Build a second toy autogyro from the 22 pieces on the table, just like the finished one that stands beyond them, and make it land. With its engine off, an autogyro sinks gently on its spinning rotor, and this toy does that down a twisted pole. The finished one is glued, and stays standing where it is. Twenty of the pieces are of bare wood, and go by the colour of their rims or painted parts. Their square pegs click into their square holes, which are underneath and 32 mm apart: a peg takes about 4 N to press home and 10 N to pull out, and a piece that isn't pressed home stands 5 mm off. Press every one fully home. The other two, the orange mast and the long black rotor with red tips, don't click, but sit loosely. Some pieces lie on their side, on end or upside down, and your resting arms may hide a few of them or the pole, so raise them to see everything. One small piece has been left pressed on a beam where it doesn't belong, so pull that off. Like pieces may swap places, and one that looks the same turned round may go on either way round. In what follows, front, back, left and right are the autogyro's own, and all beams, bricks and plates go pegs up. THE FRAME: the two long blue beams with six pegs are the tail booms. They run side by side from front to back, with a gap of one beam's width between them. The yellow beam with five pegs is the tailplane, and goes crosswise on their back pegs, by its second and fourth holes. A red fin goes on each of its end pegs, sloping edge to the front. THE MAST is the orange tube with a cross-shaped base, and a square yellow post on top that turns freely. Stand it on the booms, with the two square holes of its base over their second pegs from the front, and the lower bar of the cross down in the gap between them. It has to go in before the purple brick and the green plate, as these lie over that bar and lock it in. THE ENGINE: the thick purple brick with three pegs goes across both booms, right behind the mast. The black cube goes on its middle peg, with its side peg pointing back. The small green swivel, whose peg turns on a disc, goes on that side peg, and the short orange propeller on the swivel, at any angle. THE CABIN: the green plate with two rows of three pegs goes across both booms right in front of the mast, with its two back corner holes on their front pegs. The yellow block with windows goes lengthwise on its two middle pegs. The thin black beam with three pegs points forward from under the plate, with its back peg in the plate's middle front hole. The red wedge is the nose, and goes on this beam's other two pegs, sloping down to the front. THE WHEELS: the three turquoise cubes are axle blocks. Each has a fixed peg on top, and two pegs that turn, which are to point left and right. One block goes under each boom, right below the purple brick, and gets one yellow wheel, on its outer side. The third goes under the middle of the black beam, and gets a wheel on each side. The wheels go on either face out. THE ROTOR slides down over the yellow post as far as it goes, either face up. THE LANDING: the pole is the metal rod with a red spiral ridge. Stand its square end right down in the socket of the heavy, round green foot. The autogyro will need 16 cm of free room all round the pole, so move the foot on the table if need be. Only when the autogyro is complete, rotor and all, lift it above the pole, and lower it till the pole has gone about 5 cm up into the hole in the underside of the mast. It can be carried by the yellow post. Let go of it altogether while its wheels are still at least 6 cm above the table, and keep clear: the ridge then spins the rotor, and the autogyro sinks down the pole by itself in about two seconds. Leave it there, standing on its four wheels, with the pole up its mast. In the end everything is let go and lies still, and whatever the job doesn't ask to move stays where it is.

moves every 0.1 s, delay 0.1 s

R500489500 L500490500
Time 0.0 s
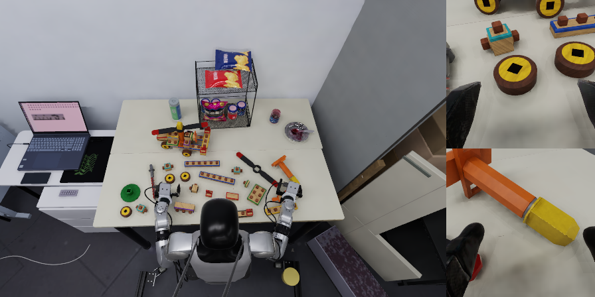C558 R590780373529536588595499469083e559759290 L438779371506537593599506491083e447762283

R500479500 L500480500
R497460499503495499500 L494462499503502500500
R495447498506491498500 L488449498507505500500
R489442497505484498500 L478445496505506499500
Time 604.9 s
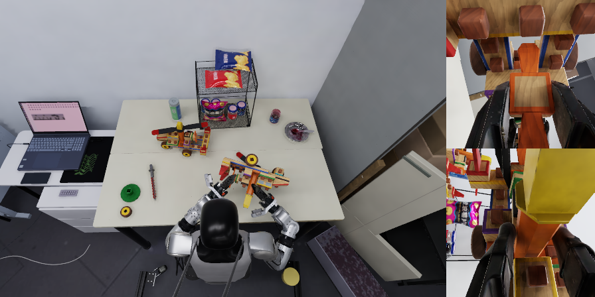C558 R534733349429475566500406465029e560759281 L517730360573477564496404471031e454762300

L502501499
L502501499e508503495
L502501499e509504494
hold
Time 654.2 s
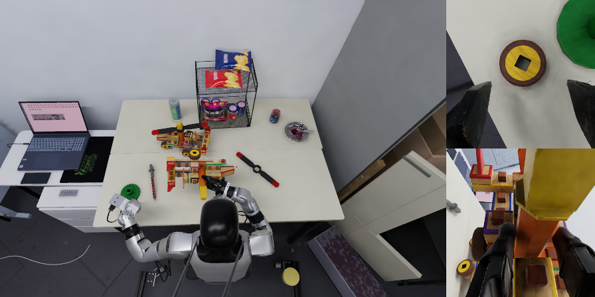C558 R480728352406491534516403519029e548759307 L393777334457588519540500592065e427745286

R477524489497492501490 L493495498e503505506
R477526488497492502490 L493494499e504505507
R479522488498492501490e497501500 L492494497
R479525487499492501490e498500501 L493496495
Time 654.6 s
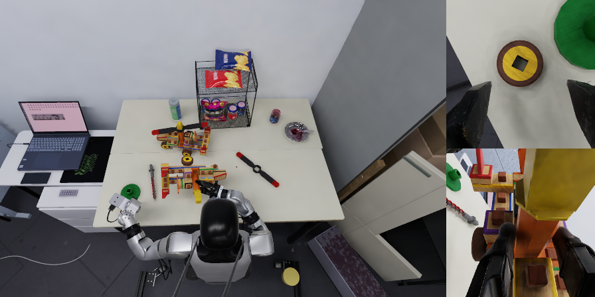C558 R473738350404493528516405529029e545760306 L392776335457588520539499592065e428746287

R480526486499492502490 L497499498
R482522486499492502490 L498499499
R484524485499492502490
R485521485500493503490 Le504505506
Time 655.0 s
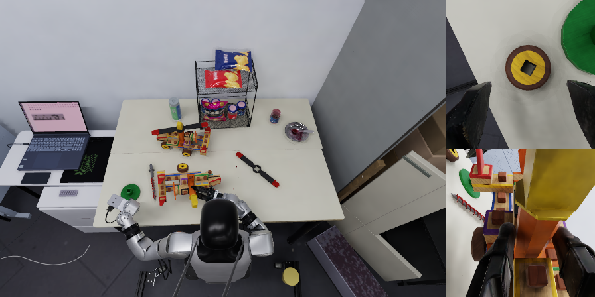C558 R469750349403494524514407535029e545760306 L391776334456588518538500593065e428746287

R485522485501493503490 Le504506506
R488512487502494502490
R490507488502494502490
R491504488502495503490
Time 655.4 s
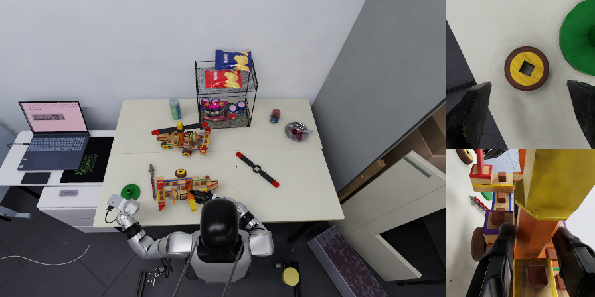C558 R466759347402494521513408537029e544761306 L391775334456588519538499593065e428747289

R491505488502495503490
R492504489502495502490
R492501489502495503490
R492501490502495502490
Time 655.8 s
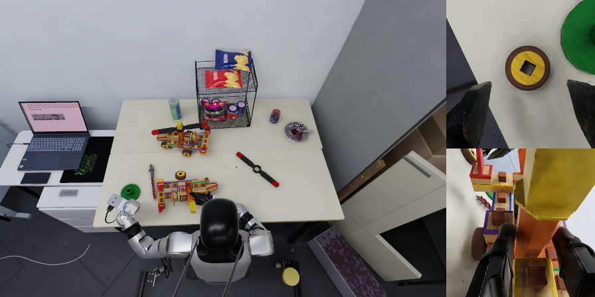C558 R466763346402493521514409538029e543760306 L391776334456588518538500592065e429747289

R493503490502495501490 Le503504505
R494505490502495500490 Le504504505
R494507490502495500490
R494506491501496499490
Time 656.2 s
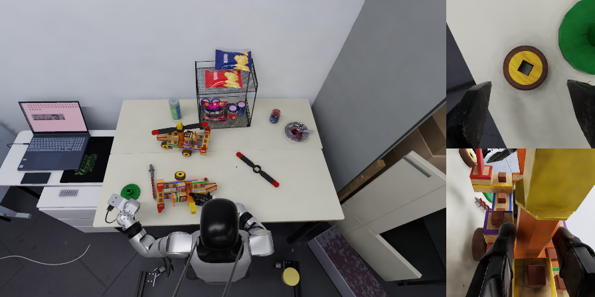C558 R465763346402490520517409537029e542760307 L391775334456588519538499592065e429748290

R494505491501496498490
R495504492501497498490
R495504492500497498490
R495504492500497498490
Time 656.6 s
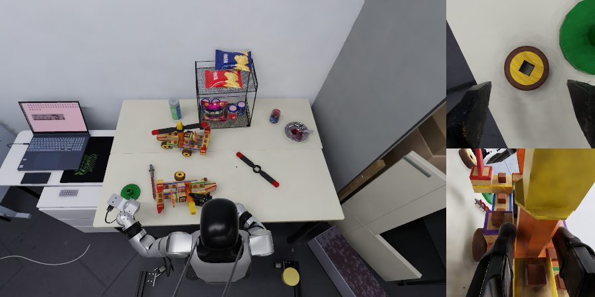C558 R465764346402489519518408536029e542760308 L391775334456588519538499592065e429748290

R495503492500497498490
R496503493500497498490
R497502494500497498490
R499501496
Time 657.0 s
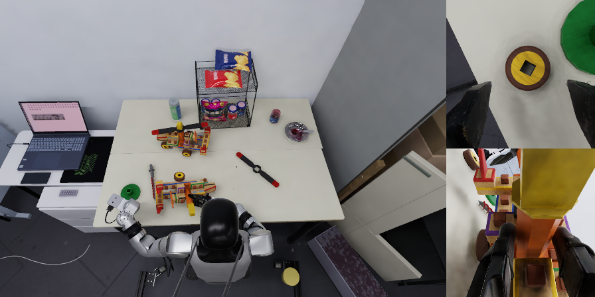C558 R464765345402490517515408537028e542760308 L391776334456588519538500592065e429748290

R499500498
hold
hold
L497507501
L494513503501498500500
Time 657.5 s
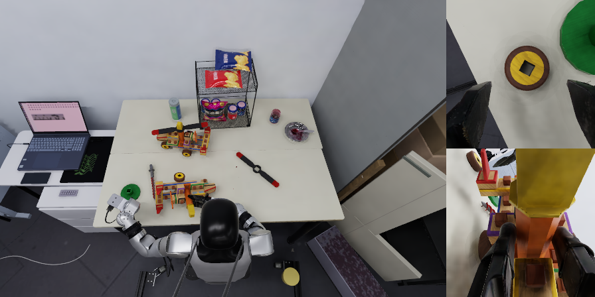C558 R464765344402491517514408537028e542760308 L391776334456588519538500593065e429748290

L492519503
L491521503
L492519502
L493517502
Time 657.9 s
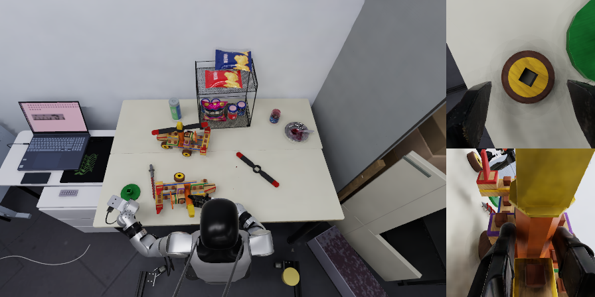C558 R464765344402491516514408537028e542760308 L388782335456588519537499593065e430749291

L495512502
L496508501
L497503501
L498501501
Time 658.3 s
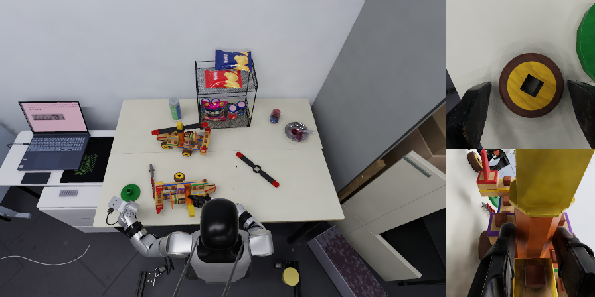C558 R464765344402491516514408537028e542760308 L387786335456588518536499593065e430749291

L498499501
L498498501
L499498501500500501460
L499498501500500501460
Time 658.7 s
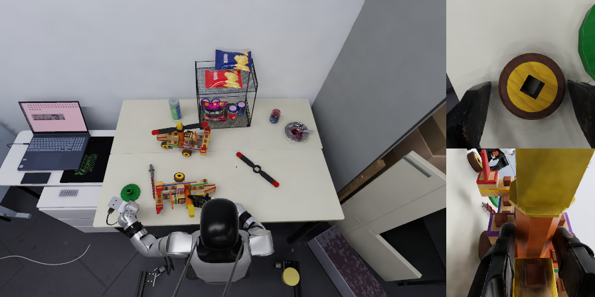C558 R464765344402491516514408537028e542760308 L387787335456588518536499593058e430749291

L499498501500500501460
L499499501500500501460
L499499501500500500460
L499499500500500500460
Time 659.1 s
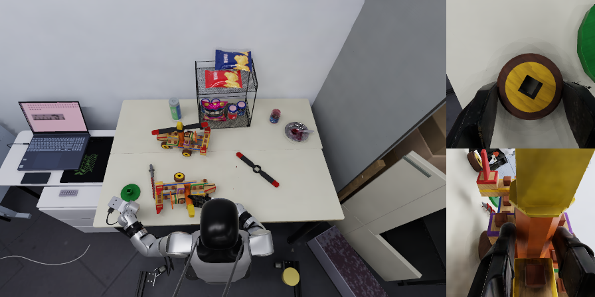C558 R464765344402491516514408537028e542760308 L387787335455588518536499593051e430749291

L500489500
L501480500
L503471511501508504490
L504467521502516508490
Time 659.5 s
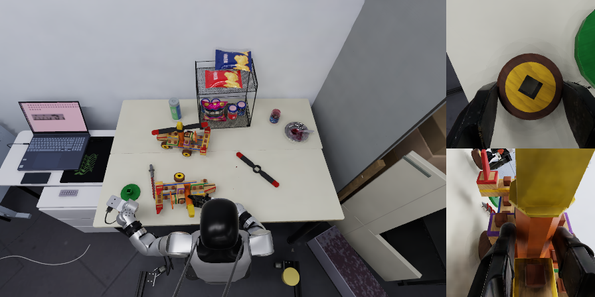C558 R464765344402491516514408537028e542760308 L386782336454587517537501593051e429747292

L506467526502520510490
L509469527501522509490
L511470528501522509490
L512471528500522509490
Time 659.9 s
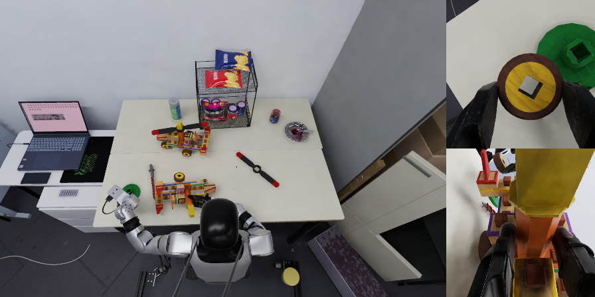C558 R464765344402491516514408537028e542760308 L387770344449581530556505583051e426743294

L515471529501522508490
L515471528501522508490
L517471528502522507490
L519471529503522506490
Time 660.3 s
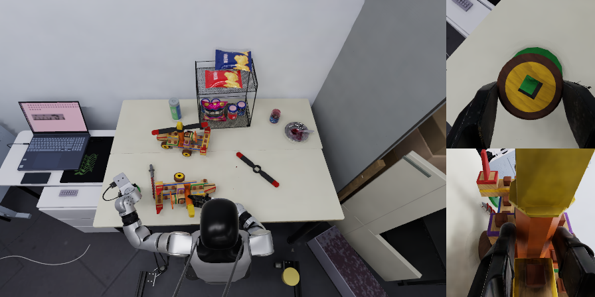C558 R464765344402491516514408537028e542760308 L392759355452575546575509565051e424736297

L523472529503522503490
L525473529503522501490e494470505
L527476528503522498490e495469504
L529480527503522495490
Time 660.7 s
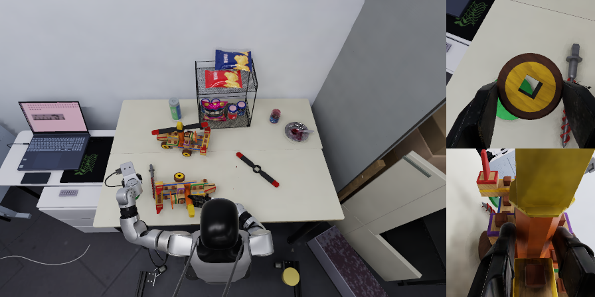C558 R464765344402491516514408537028e542760308 L400747365462570561590512542051e422728300

L534484527503522492490
L529485522502519492490
L519492514500512494490
L520495512499512493490
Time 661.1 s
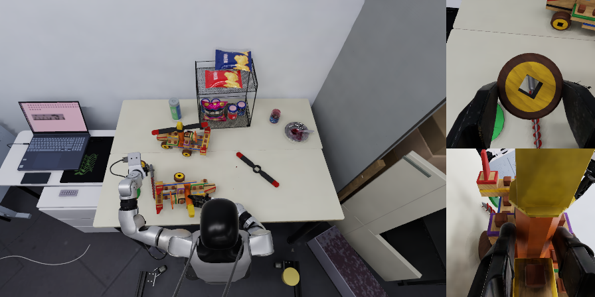C558 R464765344402491516514408537028e542760308 L412740375486568572599503517051e422720304

L526494514499514492490
L521494512500511493490
L523498510497512494490
L530499511496514492490e508488515
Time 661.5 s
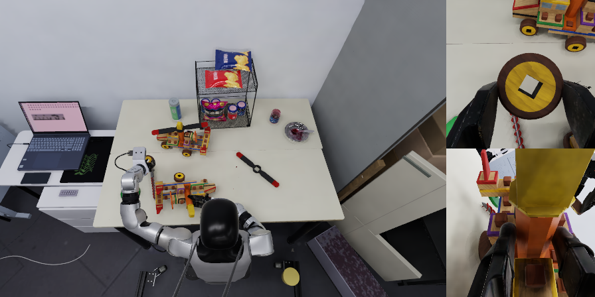C558 R464765344402491516514408537028e542760308 L420737380502569572600496501051e423716308

L526497510497512494490
L526504508494512495490
L533505508492514496490
L528502507494512497490
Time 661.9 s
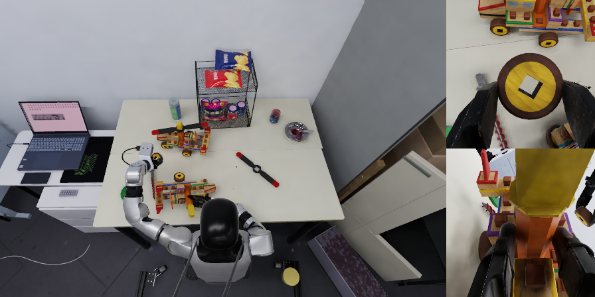C558 R464765344402491516514408537028e542760308 L430736383519572567598489484051e426713313

L526507503491511499490
L532509503489513500490
L528505503491510501490
L525510499490509503490
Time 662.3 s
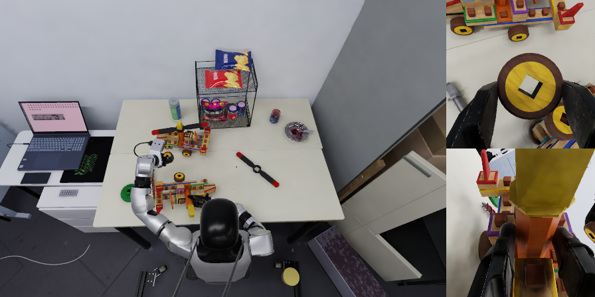C558 R464765344402491516514408537028e542760308 L442738385530578555594485469051e431710320

L530512497488511505490
L525507499491509504490
L522510497491509506490
L525514495489510507490
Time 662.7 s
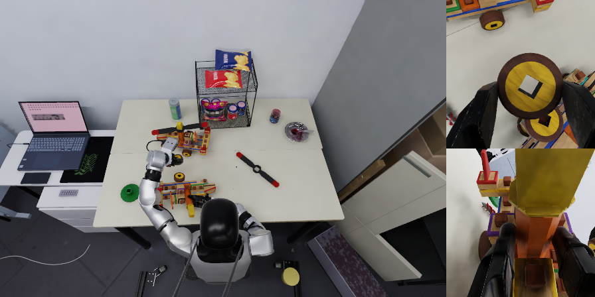C558 R464765344402491516514408537028e542760308 L451742383532586540590485459051e437708326

L522509497492508505490
L520510495492508506490
L523514492490509508490
L521510494493508506490
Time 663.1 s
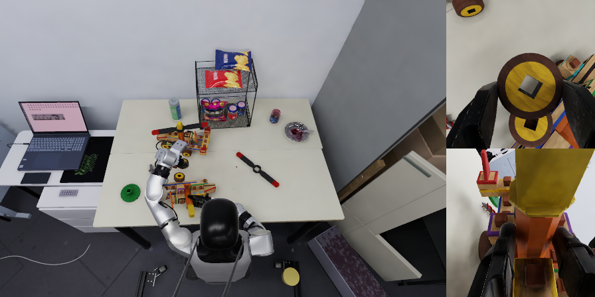C558 R464765344402491516514408537028e542760308 L459748381530592525585486450051e443707329

L518510494493508506490
L516511494494508505490e516495506
L518512493493509506490e519495507
L516510493494508503490
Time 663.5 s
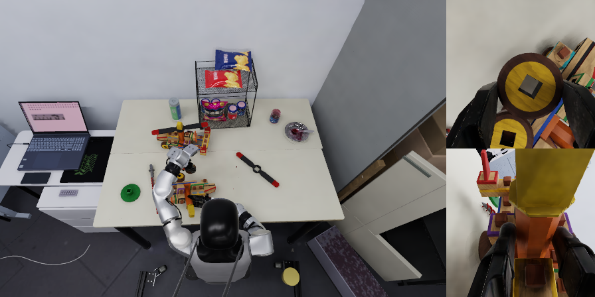C558 R464765344402491516514408537028e542760308 L466754378524596511580487441051e449708333

L513508495496506502490
L511505497498504501490
L510504498498503501490
L509504498498503501490
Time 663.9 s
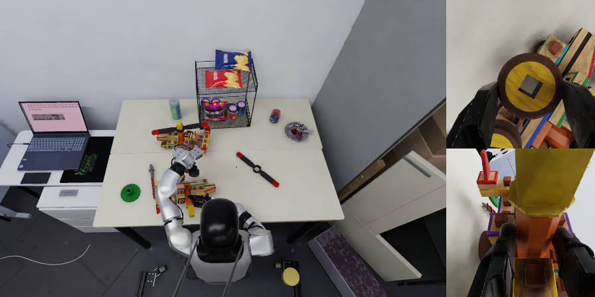C558 R464765344402491516514408537028e542760308 L470758375522598503576485436051e452708334

L508503498499503501490
L506503499499503501490
L507503499499503501490
L507501500
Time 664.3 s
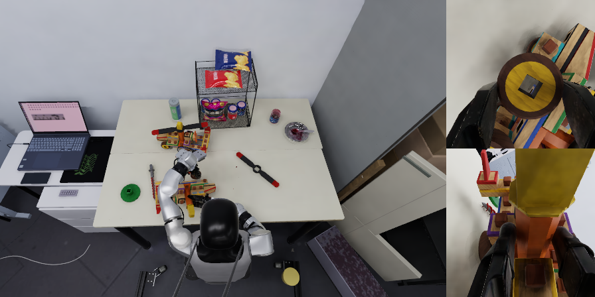C558 R464765344402491516514408537028e542760308 L472760373521598499573484434051e453709335

L504499501
L503498502
L504497502
L503496503
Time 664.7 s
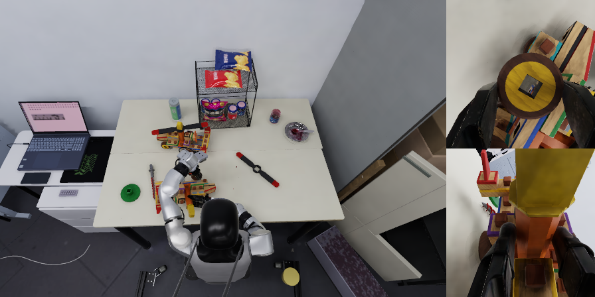C558 R464765344402491516514408537028e542760308 L472761373520598498572484433051e454709335

L503496503
L503496503
L503496503
L502496503
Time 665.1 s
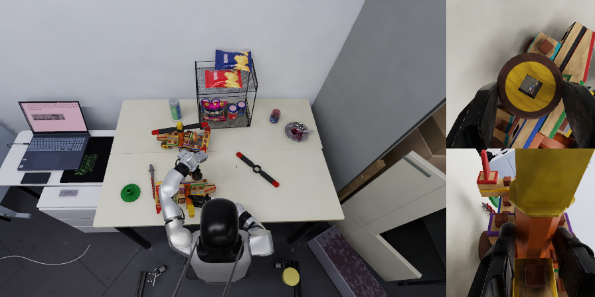C558 R464765344402491516514408537028e542760308 L473761373520598498572484433051e454709335

L502497502
L501498501
hold
hold
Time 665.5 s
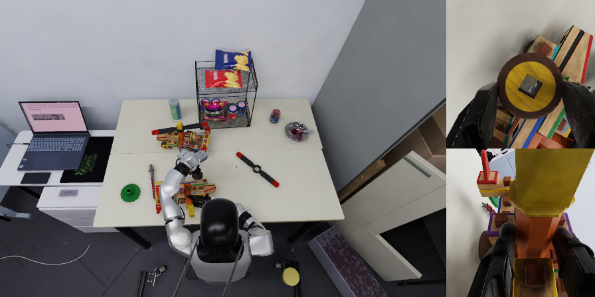C558 R464765344402491516514408537028e542760308 L473760373521598499572484433051e455709335

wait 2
L507507500499505499490
L513512500498509497490
L514514501498509497490
L509514500498507498490
L507512500498506498490
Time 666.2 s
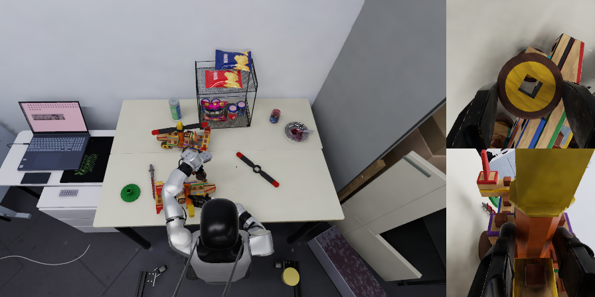C558 R464765344402491516514408537028e542760308 L478763374524597496565481427051e457711336

L505510499499505499490
L504509499499504499490
L504509499499504499490
L503507499499503499490
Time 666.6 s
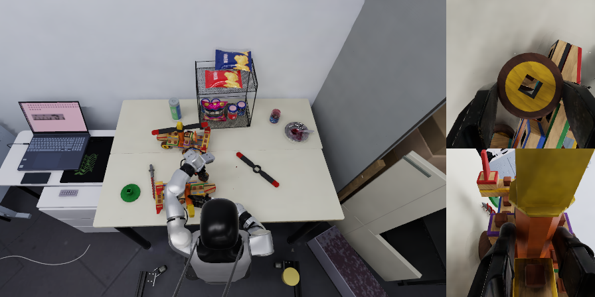C558 R464765344402491516514408537028e542760308 L481766374525597493560479423051e459713336

L501507499
L501506499498502500490
L500507499
L499507499
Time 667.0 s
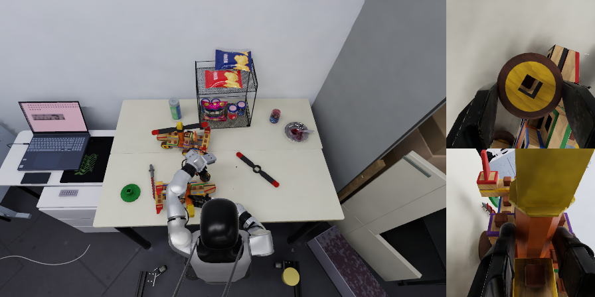C558 R464765344402491516514408537028e542760308 L483767374526596492558478421051e461714337

L498507498
L498506498
L499505498
L500504498
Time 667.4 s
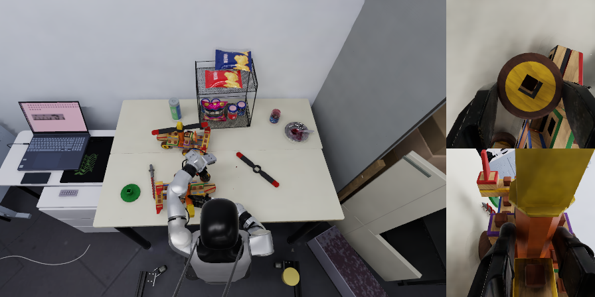C558 R464765344402491516514408537028e542760308 L482768374526596492557478421051e461714337

L500504498
L500503498
L499503498
L499502498
L499502499
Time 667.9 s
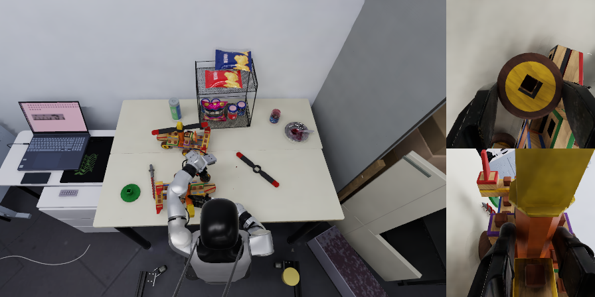C558 R464765344402491516514408537028e542760308 L482769374526596491557477421051e461715337

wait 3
L500501499
L500501498
L500502498
L501501498
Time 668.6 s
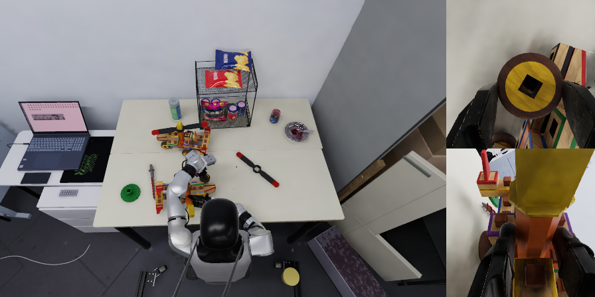C558 R464765344402491516514408537028e542760308 L482769373525596491557478421051e461715337

L501502499
L500502499
L500502500
L501502499
